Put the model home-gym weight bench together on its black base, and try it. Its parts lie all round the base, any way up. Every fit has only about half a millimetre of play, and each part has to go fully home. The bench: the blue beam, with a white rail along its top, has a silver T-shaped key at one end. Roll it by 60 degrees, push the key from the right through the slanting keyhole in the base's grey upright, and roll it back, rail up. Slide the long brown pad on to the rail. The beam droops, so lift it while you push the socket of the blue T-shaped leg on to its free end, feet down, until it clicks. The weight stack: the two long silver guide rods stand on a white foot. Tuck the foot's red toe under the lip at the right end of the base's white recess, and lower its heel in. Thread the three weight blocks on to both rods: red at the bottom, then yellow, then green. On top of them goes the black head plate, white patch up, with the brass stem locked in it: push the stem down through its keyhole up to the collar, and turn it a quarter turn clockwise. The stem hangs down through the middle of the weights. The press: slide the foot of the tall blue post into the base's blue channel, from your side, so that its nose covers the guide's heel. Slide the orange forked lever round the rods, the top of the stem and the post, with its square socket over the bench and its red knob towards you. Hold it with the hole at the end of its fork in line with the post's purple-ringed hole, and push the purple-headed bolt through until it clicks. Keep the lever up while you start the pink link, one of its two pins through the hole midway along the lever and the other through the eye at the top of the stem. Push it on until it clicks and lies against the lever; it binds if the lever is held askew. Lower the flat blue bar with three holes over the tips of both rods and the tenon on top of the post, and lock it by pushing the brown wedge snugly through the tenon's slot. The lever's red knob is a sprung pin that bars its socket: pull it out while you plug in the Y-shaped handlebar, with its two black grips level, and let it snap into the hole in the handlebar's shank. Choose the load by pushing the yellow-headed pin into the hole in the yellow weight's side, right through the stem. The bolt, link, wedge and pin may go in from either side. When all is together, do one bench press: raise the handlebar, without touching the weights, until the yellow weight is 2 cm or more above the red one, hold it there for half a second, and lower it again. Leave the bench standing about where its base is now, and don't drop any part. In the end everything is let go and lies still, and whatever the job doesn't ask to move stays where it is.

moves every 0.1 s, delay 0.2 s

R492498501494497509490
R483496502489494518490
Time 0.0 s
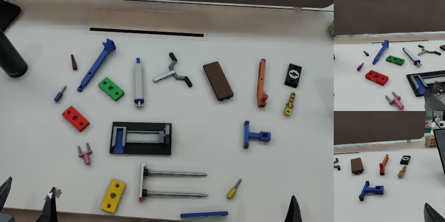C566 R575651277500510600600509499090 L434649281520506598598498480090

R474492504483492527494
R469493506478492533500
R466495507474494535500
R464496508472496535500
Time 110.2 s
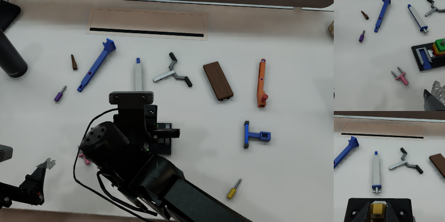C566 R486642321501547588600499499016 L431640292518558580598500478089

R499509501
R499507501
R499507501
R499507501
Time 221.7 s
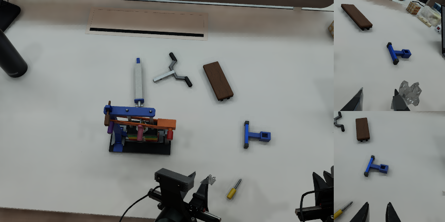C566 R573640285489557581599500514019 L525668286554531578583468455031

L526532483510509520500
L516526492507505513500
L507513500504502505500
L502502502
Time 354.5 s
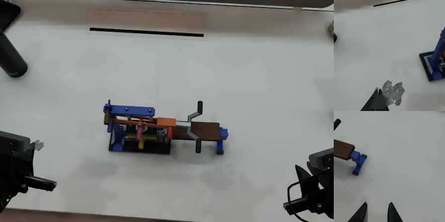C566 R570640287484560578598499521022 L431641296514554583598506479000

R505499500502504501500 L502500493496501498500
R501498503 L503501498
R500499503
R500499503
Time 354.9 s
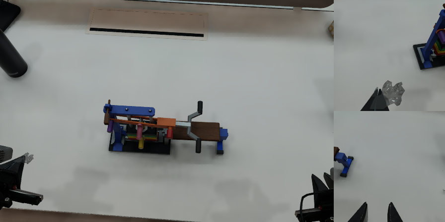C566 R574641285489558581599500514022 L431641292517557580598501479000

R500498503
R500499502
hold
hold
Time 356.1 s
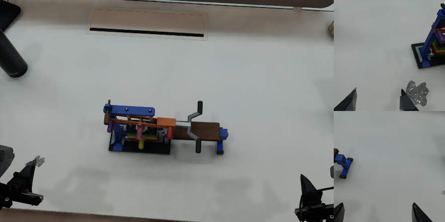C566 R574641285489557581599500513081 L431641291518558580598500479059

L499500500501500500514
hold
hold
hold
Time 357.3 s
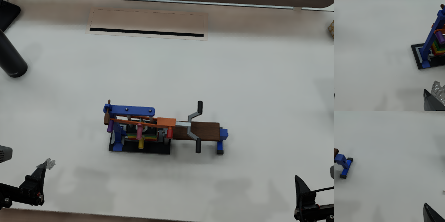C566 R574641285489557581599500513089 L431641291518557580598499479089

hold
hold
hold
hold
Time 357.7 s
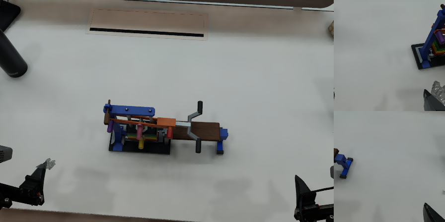C566 R574641285489557581599500513089 L431641291518557580598499479089

done
